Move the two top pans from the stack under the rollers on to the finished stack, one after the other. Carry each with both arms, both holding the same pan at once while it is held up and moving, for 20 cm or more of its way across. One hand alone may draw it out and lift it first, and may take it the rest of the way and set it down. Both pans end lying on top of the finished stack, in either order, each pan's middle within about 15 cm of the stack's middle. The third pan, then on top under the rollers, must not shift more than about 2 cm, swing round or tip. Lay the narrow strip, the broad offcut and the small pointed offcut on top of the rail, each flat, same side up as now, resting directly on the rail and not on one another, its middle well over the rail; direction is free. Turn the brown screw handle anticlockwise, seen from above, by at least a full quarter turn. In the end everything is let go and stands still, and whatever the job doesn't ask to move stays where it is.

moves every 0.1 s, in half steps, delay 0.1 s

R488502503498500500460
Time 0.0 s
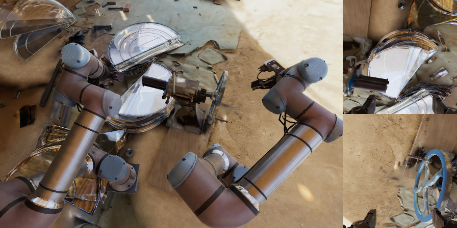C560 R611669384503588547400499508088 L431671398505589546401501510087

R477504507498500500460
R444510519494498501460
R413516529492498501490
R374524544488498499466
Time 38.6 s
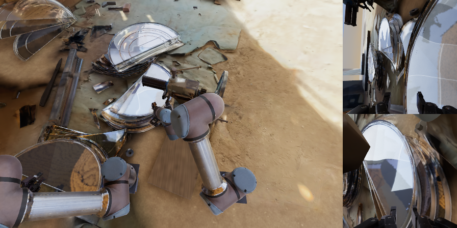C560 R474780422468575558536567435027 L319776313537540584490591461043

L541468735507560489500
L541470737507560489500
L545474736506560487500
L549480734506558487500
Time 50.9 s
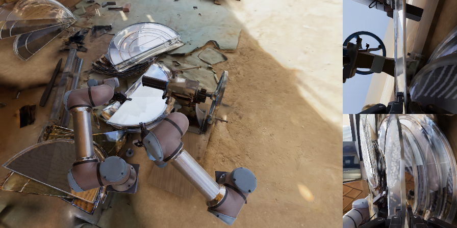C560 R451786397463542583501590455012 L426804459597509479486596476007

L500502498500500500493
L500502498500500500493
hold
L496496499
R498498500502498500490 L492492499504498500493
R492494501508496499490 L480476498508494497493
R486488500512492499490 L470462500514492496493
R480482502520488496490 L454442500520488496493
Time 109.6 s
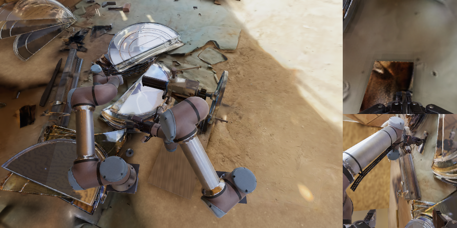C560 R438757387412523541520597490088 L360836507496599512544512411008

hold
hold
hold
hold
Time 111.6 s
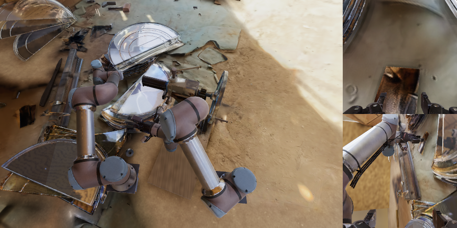C560 R438757387412523541520597490088 L363830511498600505544505410070

L523488527488500497517
L516492518494500497500
L509496511
L505498505
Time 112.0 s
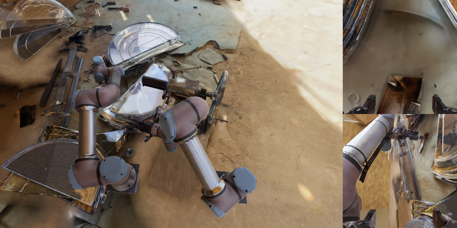C560 R438757387412523541520597490088 L365829515500600501544501410087

L504498503
hold
hold
hold
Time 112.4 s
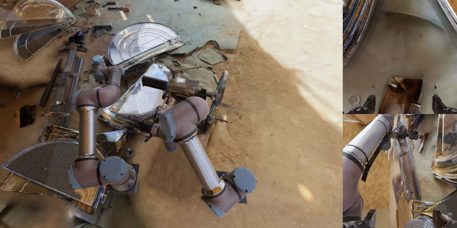C560 R438757387412523541520597490088 L366828515500600500544500410087

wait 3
L502506500498510500500
L504512501498518500500
L508526501498530500500
L510536503498536502500
L508544503498530502500
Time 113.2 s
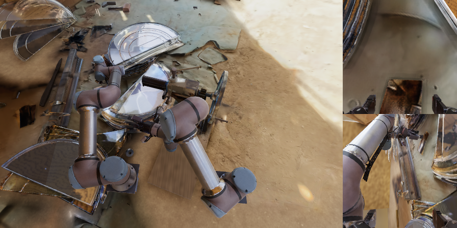C560 R438757387412523541520597490088 L367830515500600500537500407087

L504550501500522502500
L502548502500512500500
L500544500500506500500
L500534500
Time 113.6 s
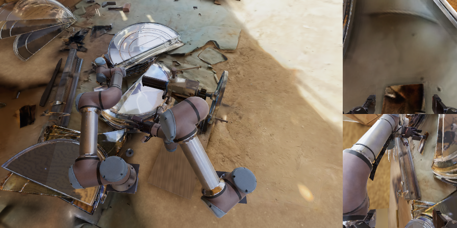C560 R438757387412523541520597490088 L367836515500600499528500404087

L500526500
L500518500
L500510500
L498506500
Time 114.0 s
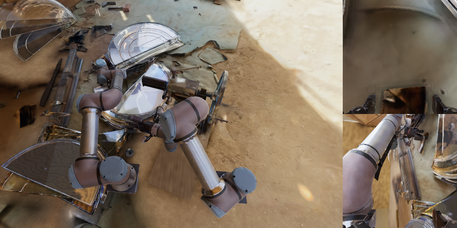C560 R438757387412523541520597490088 L367839515500600499528499404087

hold
hold
hold
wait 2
L500500500500500500460
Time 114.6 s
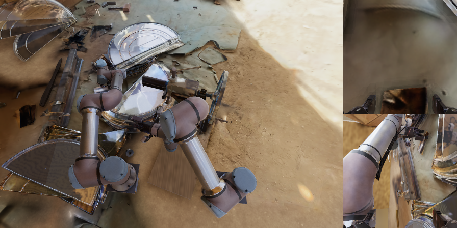C560 R438757387412523541520597490088 L367839515500600500528500404087

L500498500500500500460
L500500500500500500460
hold
L500500500500500500460
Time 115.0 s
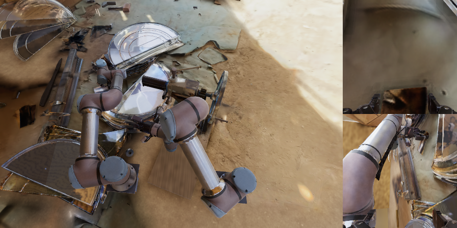C560 R438757387412523541520597490088 L367839515500600500528500404069

L500500500500500500460
L500500500500500500460
L500500500500500500460
L498486498
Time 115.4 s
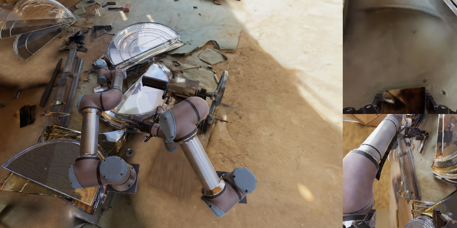C560 R438757387412523541520597490088 L367839515500600500528500404069

L496470497
L487430494
L481390490
L462356483500506500490
L444336471500510500490
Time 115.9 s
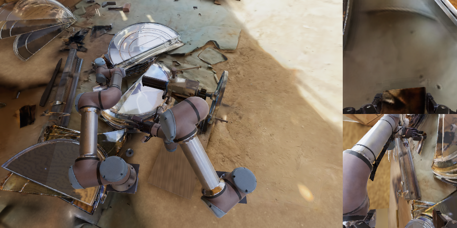C560 R438757387412523541520597490088 L366831514500600499528499404069

L422328457500518500490
L405326447500524500490
L388340437500526500490
L374354429500528500490
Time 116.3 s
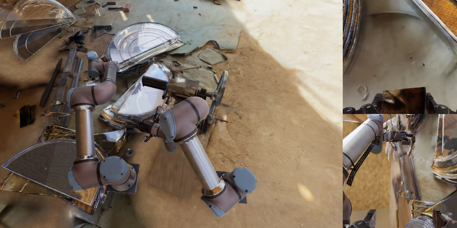C560 R438757387412523541520597490088 L356811509500600499520499402069

L359382421500528500490
L346406414500530500490
L334438408500530500490
L325462401500528500490
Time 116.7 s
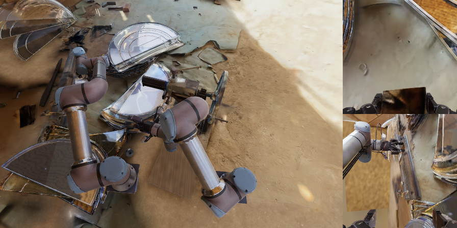C560 R438757387412523541520597490088 L339798500500600499508499400069

L316478398500528500490
L312488394500528502490
L316496396500528502490
L321500401500526502490
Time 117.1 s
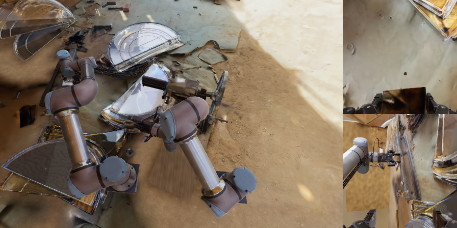C560 R438757387412523541520597490088 L317796488500600499496499400069

L348516414500522500490
L372528427500518500490
L411538448500512500490
L444548467500508500490
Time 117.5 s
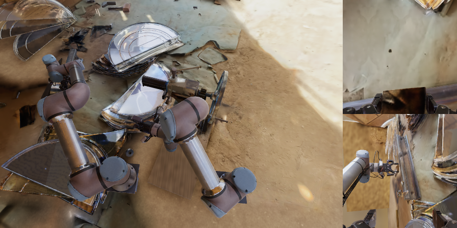C560 R438757387412523541520597490088 L299798478500600500487500401069

L467550480
L485548492
L491538495
L496530499
